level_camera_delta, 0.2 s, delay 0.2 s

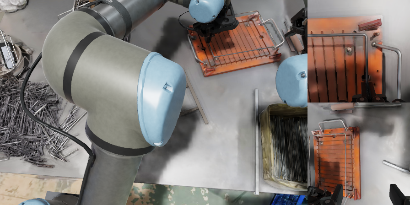R 346 510 385, 1 93 38, 18 37 -91, 70. L 173 694 577, 0 100 -1, -98 0 -20, 4. Camera 775, -4 91 42, 100 4 0

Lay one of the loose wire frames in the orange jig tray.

R500500500500500500501 L501503499500501501496
